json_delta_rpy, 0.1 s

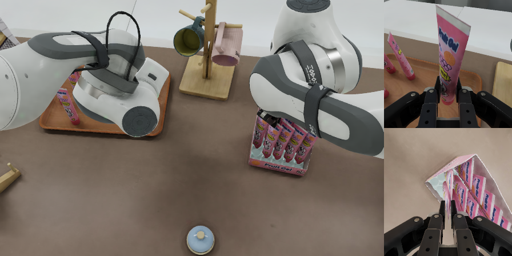R 524 -134 162, 2 -2 -100, 75 -66 3, 11. L 671 250 133, 83 27 -49, 32 -95 2, 24. Camera 2 2 851, 57 7 -82, 12 -99 -1

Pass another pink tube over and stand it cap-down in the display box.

{"right": {"position": {"x": -0.2, "y": 0.9, "z": 8.3}, "rotation": {"roll": 0.1, "pitch": 0.1, "yaw": -0.8}, "grip": 0.13}, "left": {"position": {"x": -7.3, "y": -10.0, "z": 3.3}, "rotation": {"roll": 0.0, "pitch": 0.2, "yaw": -1.0}, "grip": 0.00}}
